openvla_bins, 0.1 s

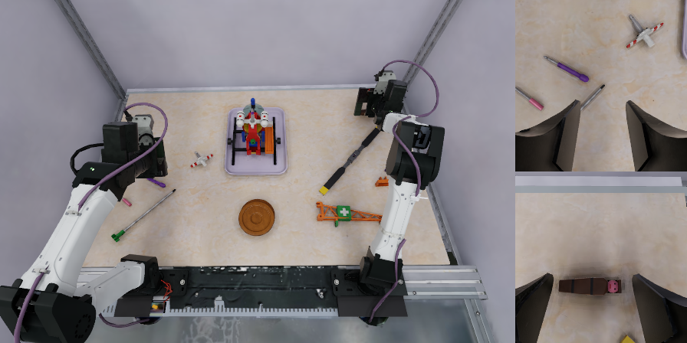R 422 -251 1060, 2 -54 84, 100 -1 -3, 87. L -288 -20 787, 0 -27 96, 100 -2 -1, 49. Camera 855, -2 -49 -87

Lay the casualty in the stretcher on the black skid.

128 129 129 128 128 128 255 128 128 128 128 128 128 143
